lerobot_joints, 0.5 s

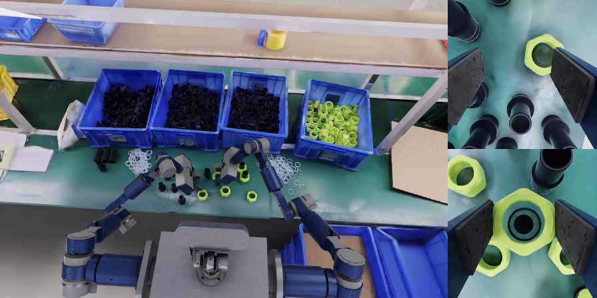R joints -41 101 67 -56 31 91 -56, 494 13 86, 4 41 -91, 100 -9 0, 47. L joints -121 -88 137 -100 -36 96 20, 447 108 79, 9 -39 -92, -98 -21 -1, 55. Camera -110 -19 1246, 55 1 -84, 5 -100 3
{"right_j1.pos": -41.3, "right_j2.pos": 101.3, "right_j3.pos": 66.7, "right_j4.pos": -55.8, "right_j5.pos": 31.3, "right_j6.pos": 91.0, "right_j7.pos": -55.7, "right_grip.pos": 55, "left_j1.pos": -121.4, "left_j2.pos": -87.7, "left_j3.pos": 136.8, "left_j4.pos": -100.3, "left_j5.pos": -35.9, "left_j6.pos": 96.2, "left_j7.pos": 19.9, "left_grip.pos": 64}

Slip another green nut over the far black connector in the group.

{"right_j1.pos": -41.3, "right_j2.pos": 101.3, "right_j3.pos": 66.7, "right_j4.pos": -55.8, "right_j5.pos": 31.3, "right_j6.pos": 91.0, "right_j7.pos": -55.7, "right_grip.pos": 48, "left_j1.pos": -120.4, "left_j2.pos": -88.2, "left_j3.pos": 138.6, "left_j4.pos": -100.9, "left_j5.pos": -36.0, "left_j6.pos": 96.0, "left_j7.pos": 21.2, "left_grip.pos": 65}
